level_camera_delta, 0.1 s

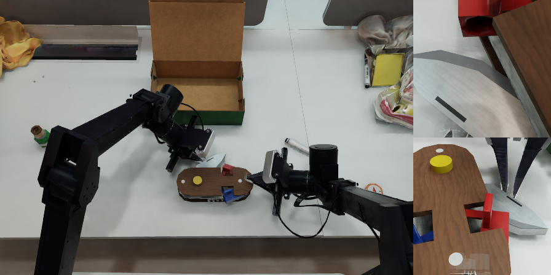R 117 784 294, -90 39 21, 22 -2 98, 0. L -3 828 365, 63 73 -25, -39 2 -92, 0. Camera 848, 1 89 46, 100 -1 0

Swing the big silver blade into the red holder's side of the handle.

R502510496496502496500 L509499485497517500500
